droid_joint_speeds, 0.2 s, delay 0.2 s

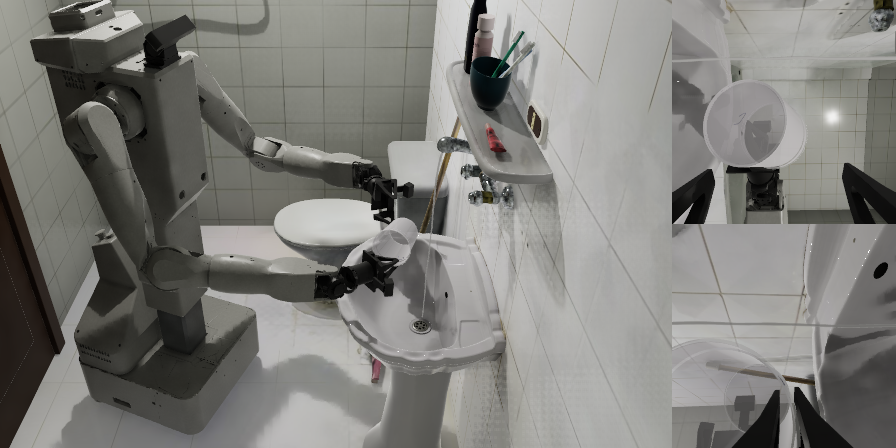R joints -36 -18 32 62 -116 -37 1, 798 -17 255, 57 81 -8, -1 -9 -100, 10. L joints 21 26 -16 -83 126 39 -10, 732 149 316, 64 -77 -1, 1 -1 100, 89. Torso joints -380. Camera 1199 -1404 1368, -32 76 -56, 92 38 0

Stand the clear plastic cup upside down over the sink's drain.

[0.02, 0.02, -0.05, -0.03, -0.07, -0.04, 0.13, 0.97, 0.05, -0.05, -0.02, 0.05, -0.03, 0.00, 0.00, 0.01, 0.000]
